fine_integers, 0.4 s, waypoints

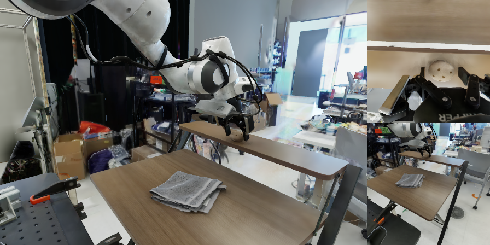R 867 53 144, 39 2 -92, -6 100 0, 74. Camera 269 -426 379, 58 78 -24, 80 -60 0
86746,5330,14403,-799,27397,109,7416

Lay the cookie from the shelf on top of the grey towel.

86976,5286,14220,-806,27301,115,1339
